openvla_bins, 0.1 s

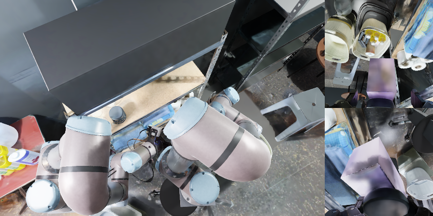R 116 84 1079, -61 45 65, 29 89 -34, 72. L 38 142 1052, 55 -27 79, -69 -68 26, 88. Camera 1057, 0 -36 -93

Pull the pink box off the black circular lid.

128 128 128 128 128 128 93 131 127 132 128 128 128 255
